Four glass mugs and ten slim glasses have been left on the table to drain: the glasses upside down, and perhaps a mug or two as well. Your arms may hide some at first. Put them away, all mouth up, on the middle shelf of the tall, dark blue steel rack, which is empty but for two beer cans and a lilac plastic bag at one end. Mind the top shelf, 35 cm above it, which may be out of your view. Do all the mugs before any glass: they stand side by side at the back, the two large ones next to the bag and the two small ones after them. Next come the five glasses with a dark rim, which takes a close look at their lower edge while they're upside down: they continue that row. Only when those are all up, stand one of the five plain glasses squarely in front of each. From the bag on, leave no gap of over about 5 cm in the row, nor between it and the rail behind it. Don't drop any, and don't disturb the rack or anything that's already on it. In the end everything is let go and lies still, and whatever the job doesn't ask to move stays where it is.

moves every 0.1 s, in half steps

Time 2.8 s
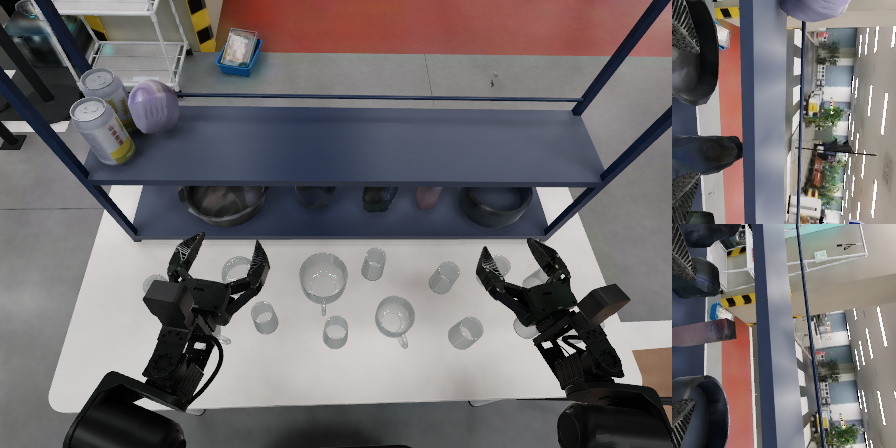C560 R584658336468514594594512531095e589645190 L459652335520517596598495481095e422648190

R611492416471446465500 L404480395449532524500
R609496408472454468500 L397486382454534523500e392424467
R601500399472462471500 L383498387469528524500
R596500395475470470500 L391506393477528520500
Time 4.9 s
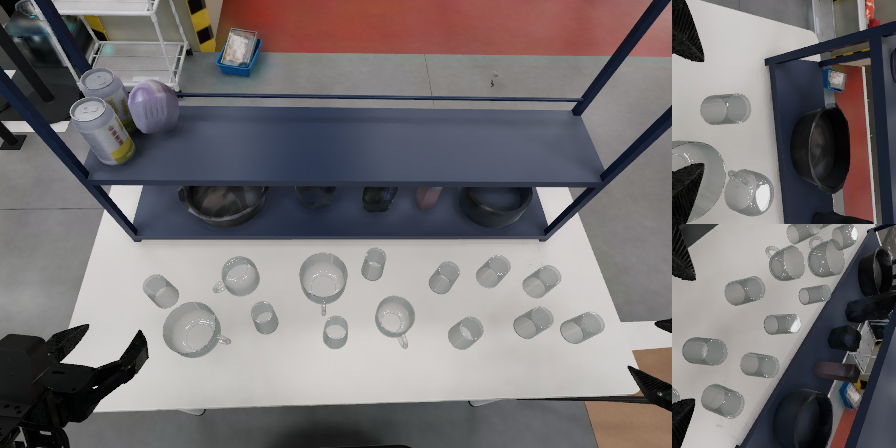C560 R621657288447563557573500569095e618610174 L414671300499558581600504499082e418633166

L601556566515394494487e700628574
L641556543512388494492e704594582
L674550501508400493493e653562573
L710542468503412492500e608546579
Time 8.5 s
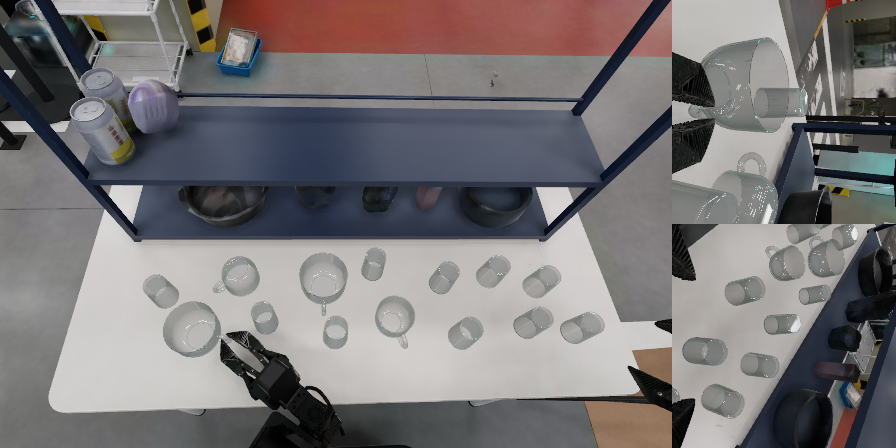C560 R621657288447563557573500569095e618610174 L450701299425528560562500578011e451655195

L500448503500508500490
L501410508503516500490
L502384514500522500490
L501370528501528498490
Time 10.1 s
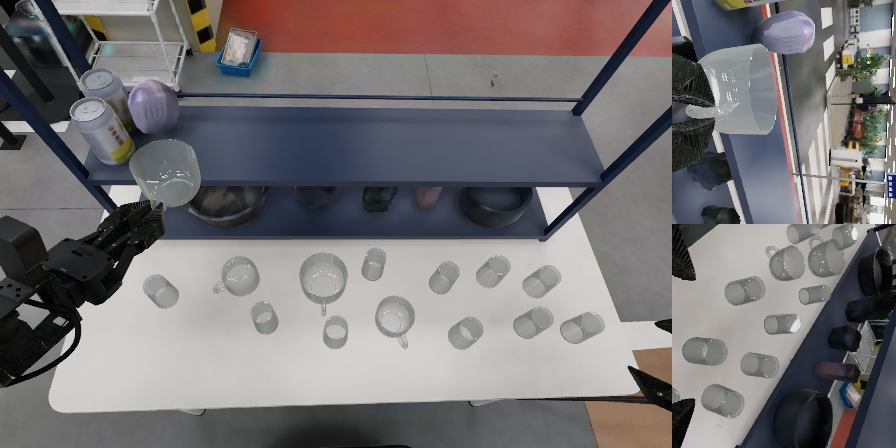C560 R621657288447563557573500569095e618610174 L434634335538528588592499461010e389627197

L484498505
L499496502
L499494502
L500494500
L500494500
L500496500
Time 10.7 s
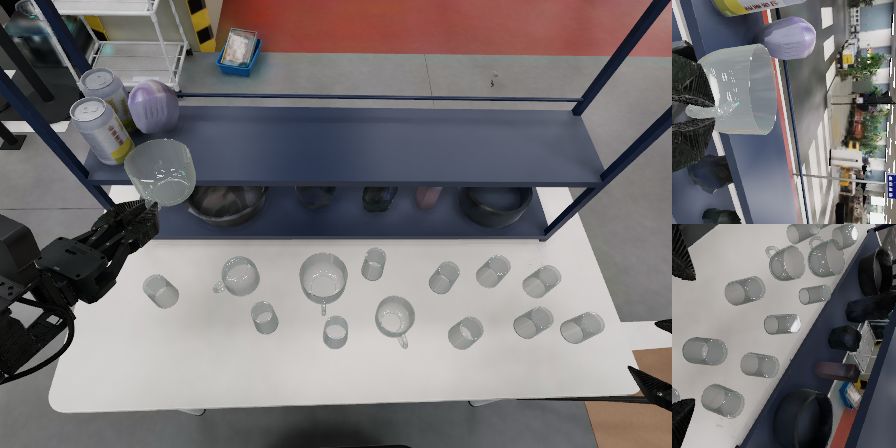C560 R621657288447563557573500569095e618610174 L432633336538528588592499461010e389626197

hold
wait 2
L508500522
L516502545
L526506578
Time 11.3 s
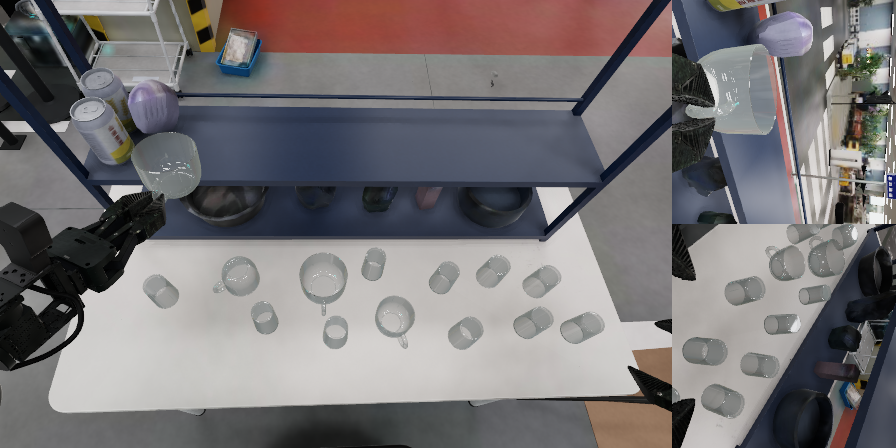C560 R621657288447563557573500569095e618610174 L435634342538528588592499461010e388627204

L533508601
L536506607
L538504605
L535508585
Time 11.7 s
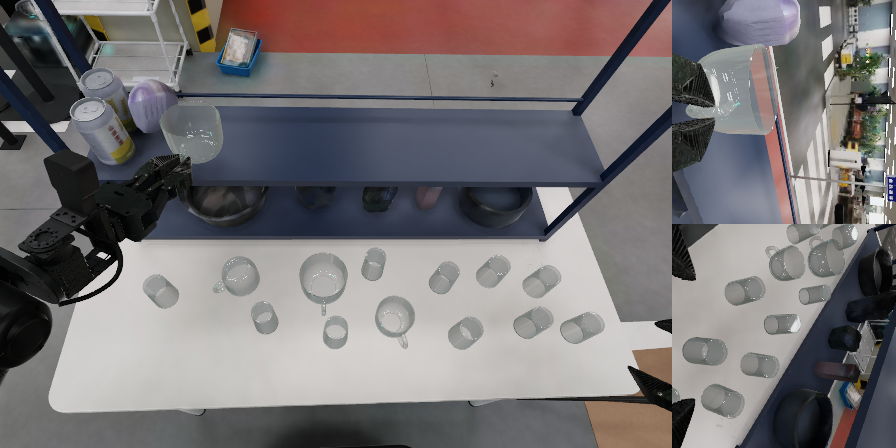C560 R621657288447563557573500569095e618610174 L441636362538527588592500461010e390629224

L531510567
L518518542
L511524519
L504522505
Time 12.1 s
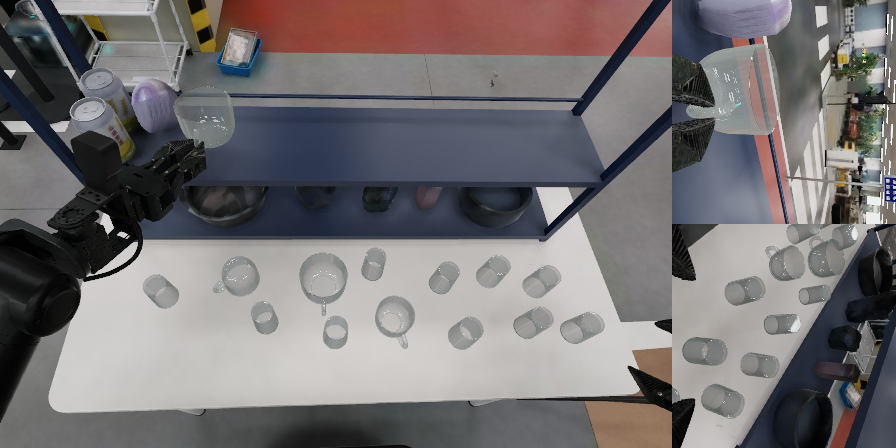C560 R621657288447563557573500569095e618610174 L445637370538526589592500461010e394631232

L503520500
L501518498
L501518498
L501516498
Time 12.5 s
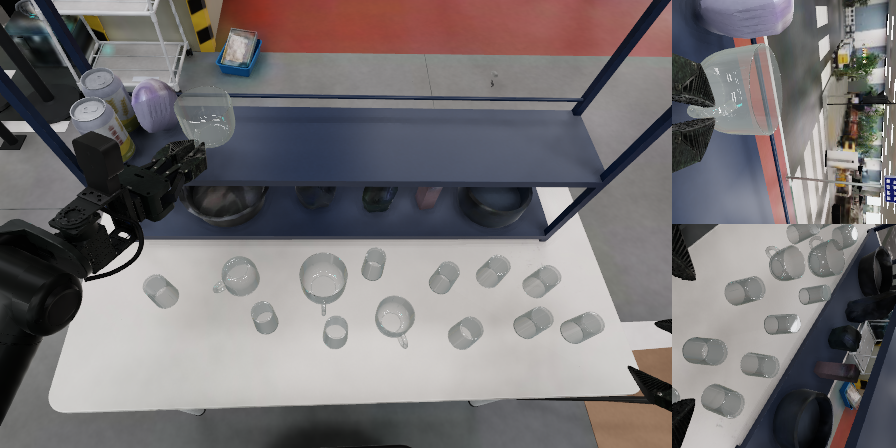C560 R621657288447563557573500569095e618610174 L445637370538526589592500461010e395631232

L501514498
L501510498
L501508498
L501506498
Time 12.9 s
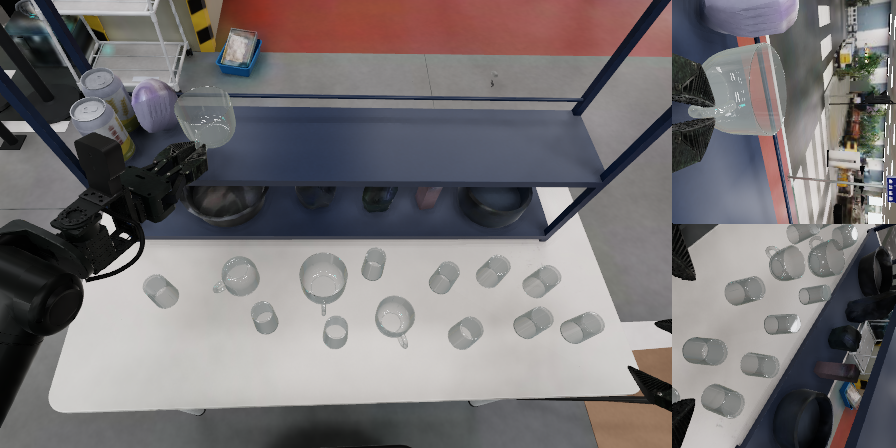C560 R621657288447563557573500569095e618610174 L445638370538527588592500461010e395631232

L501504498
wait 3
L500502500500500500518
L500502500500500500518
L500496500502500501515
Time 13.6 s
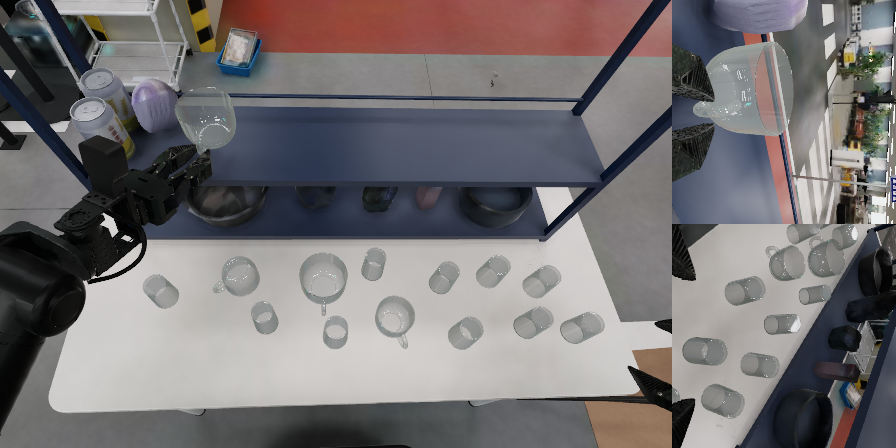C560 R621657288447563557573500569095e618610174 L445640369538528588592499460023e395631232

L498488503502500501507
L498490503
L496490502
L497494500
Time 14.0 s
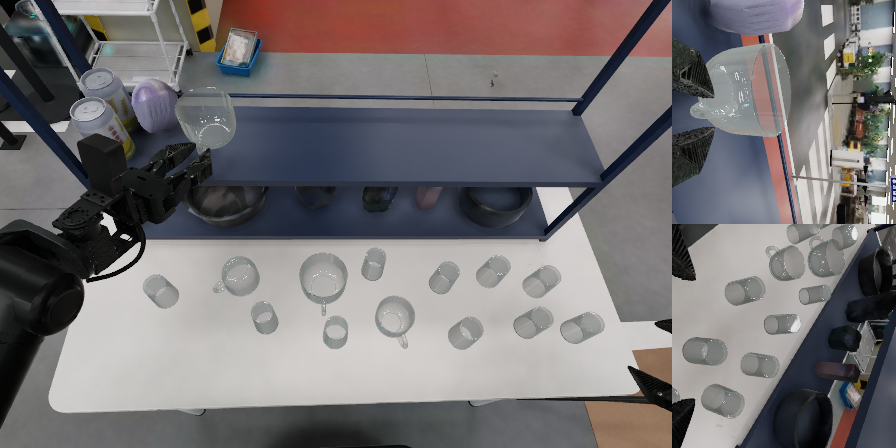C560 R621657288447563557573500569095e618610174 L445639369538528588592500460027e394631232

hold
L491496475
L480494451
L468496420498498503500
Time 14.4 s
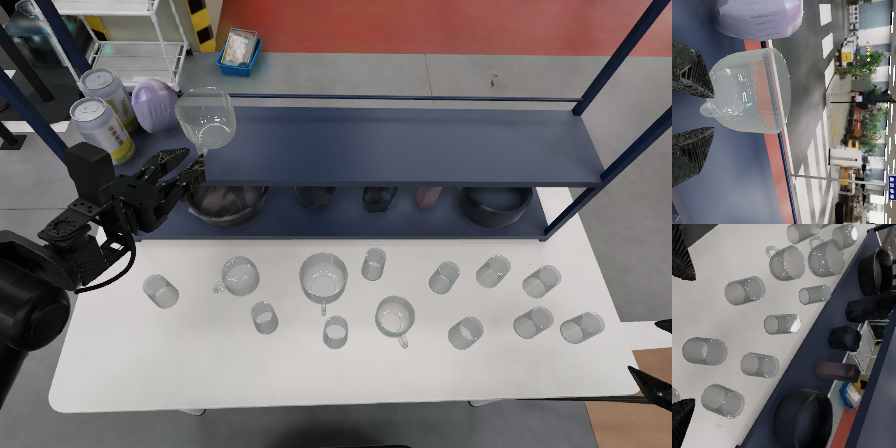C560 R621657288447563557573500569095e618610174 L442638363538528588592500460027e392630226

L470498396492498504500
L525536416492498504521
L578574444495498504521
L615598450492502501528
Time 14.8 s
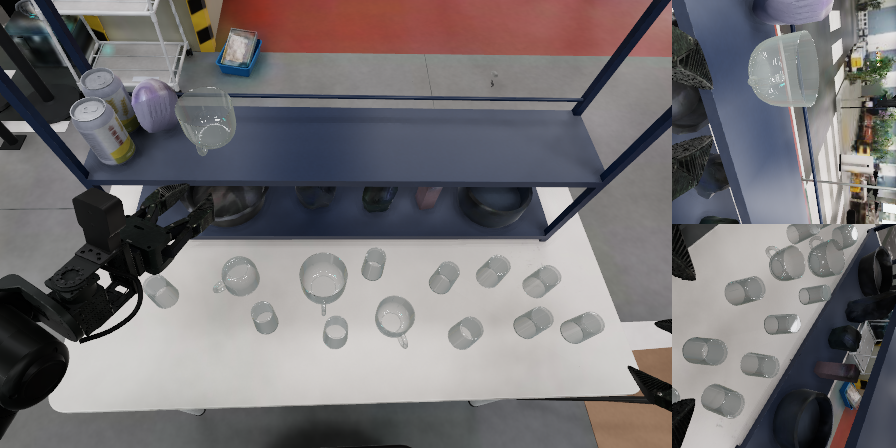C560 R621657288447563557573500569095e618610174 L449646348535532588593501463046e391631215

L614596451489502501519
L608596442485504503517
L603594436481504505510
L592592430478502506508
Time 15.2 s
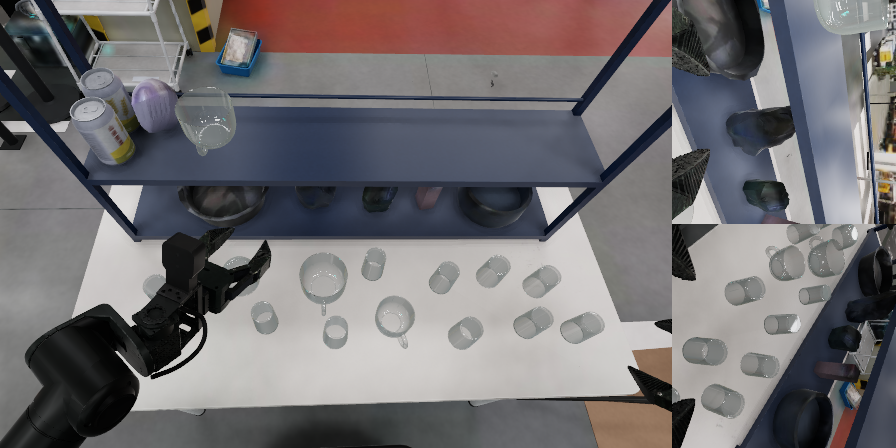C560 R621657288447563557573500569095e618610174 L469666337534543583593501462065e399639214

L589588427477502507505
L576574435479504507500
L564560443482504507500
L541542461488502506500
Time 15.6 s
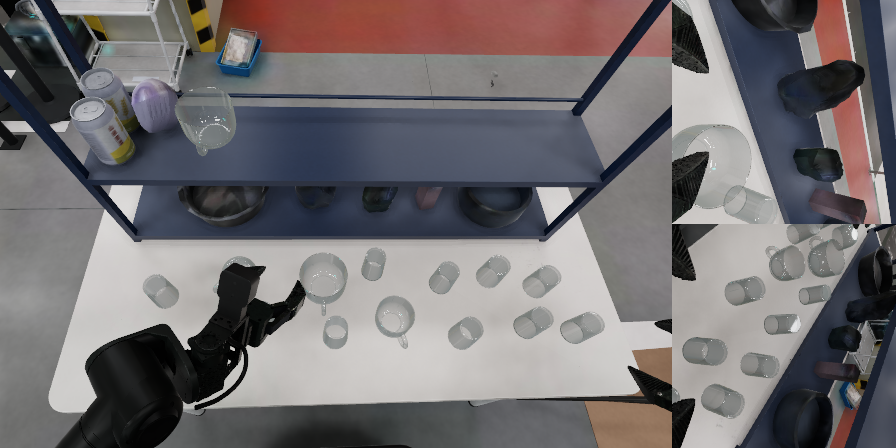C560 R621657288447563557573500569095e618610174 L482680324532556576592500461069e406644214

L534528473492502501500
L514514488
L505506496
hold
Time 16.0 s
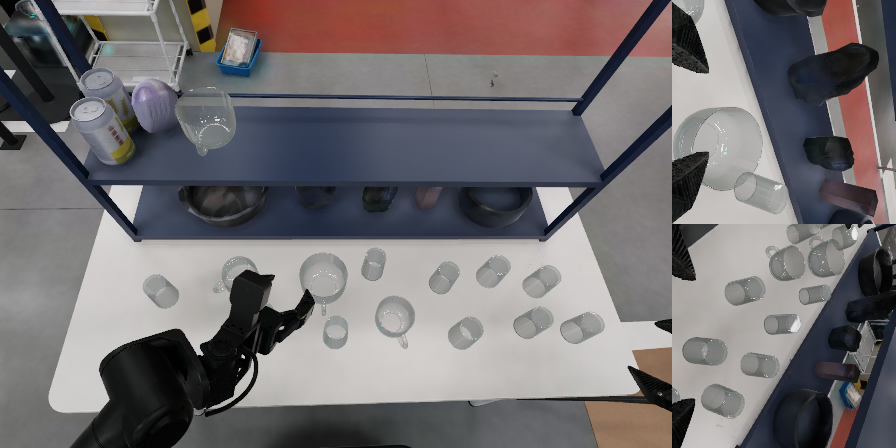C560 R621657288447563557573500569095e618610174 L485683322532558574592500460069e409646214

hold
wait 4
L506512512499500502485
L509522525498500503485
L516530538497500500471
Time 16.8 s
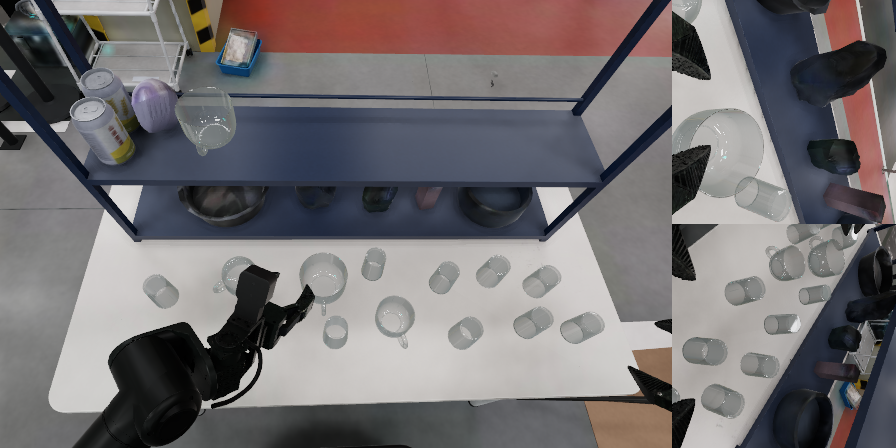C560 R621657288447563557573500569095e618610174 L486686326531560574592500461055e411647217

L520536546497500500478
L520538546500500500479
L520538546503500500488
L517534533503500500493
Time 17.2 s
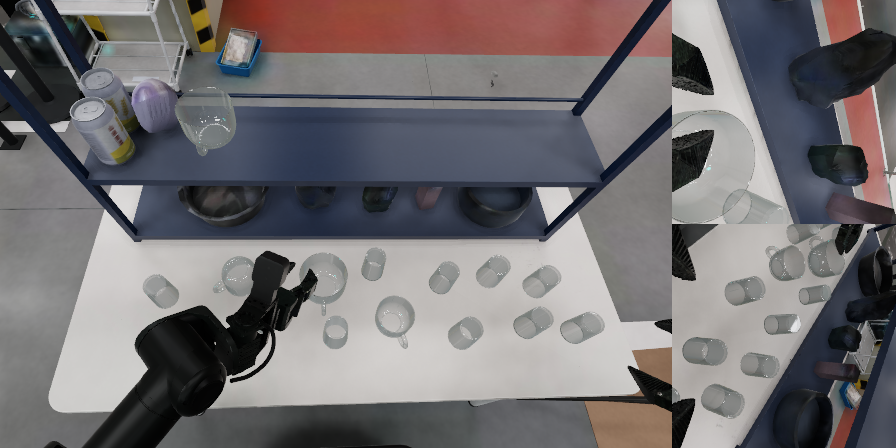C560 R621657288447563557573500569095e618610174 L489694335531559574592501461032e416649223

L514524524
L509512512
L502502504
hold
